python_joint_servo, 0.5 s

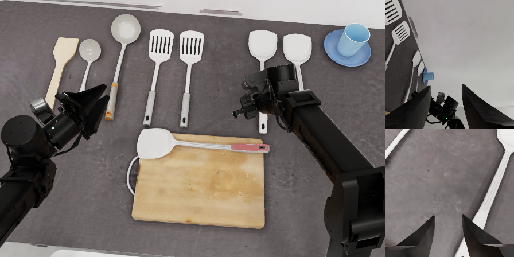R joints 16 120 93 -28 -9 -10, 503 -132 66, 48 30 -82, 49 -87 -3, 34. L joints 3 77 35 41 39 -89, 390 221 229, 82 -57 -1, 2 0 100, 39. Camera 35 1 854, 43 2 -90, 9 -100 2
right.servo_j([0.284, 2.101, 1.615, -0.488, -0.156, -0.174])
right.gripper.move(0.034)
left.servo_j([0.048, 1.348, 0.603, 0.724, 0.682, -1.559])
left.gripper.move(0.039)

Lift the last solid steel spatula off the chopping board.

right.servo_j([0.320, 2.038, 1.552, -0.521, -0.386, -0.487])
right.gripper.move(0.033)
left.gripper.move(0.040)
